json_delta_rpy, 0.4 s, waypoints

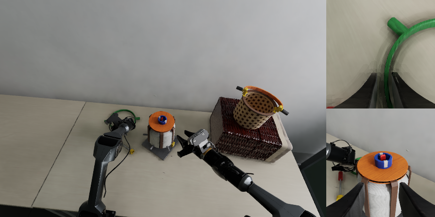R 316 -46 301, 74 62 -26, 64 -77 -1, 38. L 517 368 19, 34 63 -70, 88 -48 0, 16. Camera -111 36 962, 66 2 -75, 6 -100 3

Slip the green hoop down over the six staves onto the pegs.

{"right": {"position": {"x": -0.8, "y": -0.5, "z": -0.9}, "rotation": {"roll": -0.4, "pitch": 0.3, "yaw": -0.3}}, "left": {"position": {"x": 1.3, "y": -1.2, "z": -0.7}, "rotation": {"roll": -0.4, "pitch": 0.1, "yaw": 0.1}, "grip": 0.13}}
